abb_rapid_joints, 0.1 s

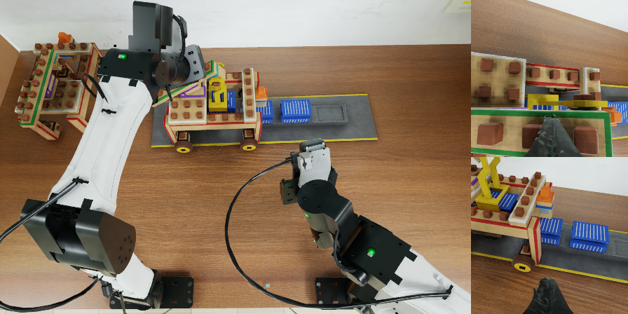R joints 48 54 38 -13 32 17, 271 -79 233, 89 19 -42, 21 -98 1, 0. L joints -11 105 103 -47 12 -23, 480 130 259, 60 -31 -74, 2 -92 40, 0. Camera 60 36 785, 36 1 -93, 0 -100 -1
T_ROB_R: MoveAbsJ [47.9,53.9,37.8,-13.1,32.4,16.6], vmax, fine, tool0;
T_ROB_R: g_MoveTo 0.0;
T_ROB_L: MoveAbsJ [-10.5,105.4,103.3,-47.0,11.9,-23.4], vmax, fine, tool0;
T_ROB_L: g_MoveTo 0.0;

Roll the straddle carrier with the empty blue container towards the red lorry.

T_ROB_L: MoveAbsJ [-10.0,106.4,103.3,-48.5,7.2,-20.0], vmax, fine, tool0;
